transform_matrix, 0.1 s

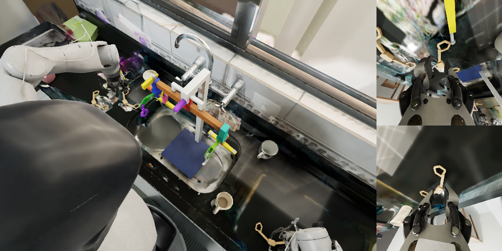R 339 -467 56, 7 -2 -100, -65 -76 -4, 24. L 436 489 47, -2 0 -100, 78 -62 -1, 24. Camera 149 -174 931, 35 28 -89, 62 -78 0
right matrix: 0.759 -0.647 0.074 0.339 -0.648 -0.762 -0.017 -0.467 0.067 -0.035 -0.997 0.056; gripper: 0.024
left matrix: 0.621 0.784 -0.019 0.436 0.784 -0.621 0.000 0.489 -0.011 -0.015 -1.000 0.047; gripper: 0.024

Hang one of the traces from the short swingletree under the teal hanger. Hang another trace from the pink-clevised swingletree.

right matrix: 0.738 -0.673 0.039 0.339 -0.674 -0.739 -0.011 -0.468 0.036 -0.018 -0.999 0.052
left matrix: 0.622 0.783 -0.018 0.436 0.783 -0.622 0.001 0.489 -0.011 -0.015 -1.000 0.047
